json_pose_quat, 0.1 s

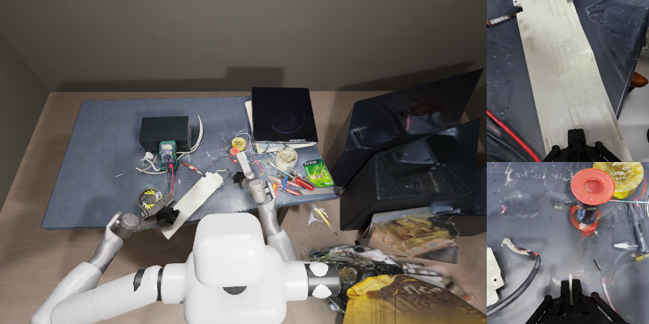R 512 -19 25, 66 29 -69, 40 -92 0, 4. L 325 248 30, 44 -56 -70, -79 -62 0, 0. Camera -86 -1 1211, 49 -3 -87, -3 -100 2
{"right": {"position": [0.512, -0.019, 0.025], "rotation": [0.081, -0.901, -0.188, -0.383], "gripper": 0.004}, "left": {"position": [0.325, 0.248, 0.030], "rotation": [0.168, 0.829, -0.404, 0.347], "gripper": 0.000}}

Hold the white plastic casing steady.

{"right": {"position": [0.514, -0.018, 0.031], "rotation": [0.083, -0.897, -0.188, -0.391], "gripper": 0.001}}
